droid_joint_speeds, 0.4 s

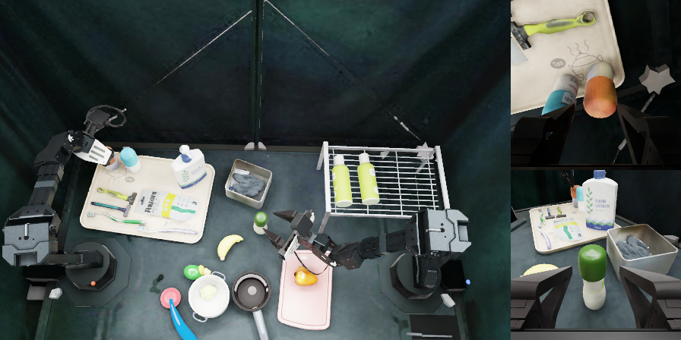R joints -6 6 53 37 -50 -18, 123 -49 102, 51 83 -23, 85 -53 -2, 54. L joints 98 -15 37 -15 51 41, 324 465 107, 33 -17 -93, 44 90 -1, 54. Camera -297 3 1304, 44 0 -90, 3 -100 1

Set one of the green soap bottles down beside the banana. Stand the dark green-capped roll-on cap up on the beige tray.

[-0.48, -0.57, -0.27, -0.26, 1.37, 0.24, 0.01, -0.64, -0.53, 0.10, 0.20, 0.40, -0.43, 0.01]
